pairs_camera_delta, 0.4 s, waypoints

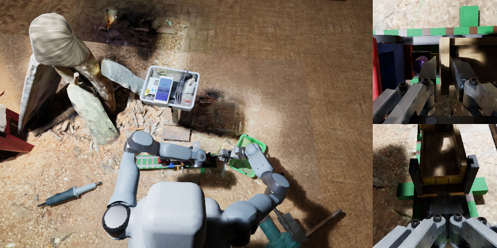R 181 241 1494, -80 25 54, 1 -90 43, 0. L 61 230 1477, 0 17 99, 100 0 0, 17. Camera 1568, 0 -40 -92

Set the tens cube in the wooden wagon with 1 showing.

R: position x=+27 y=-11 z=-26 rotation rx=+0.2 ry=+1.1 rz=+3.5 grip=+50 | L: position x=+0 y=-9 z=-41 rotation rx=+0.0 ry=+0.0 rz=+0.0 grip=+1
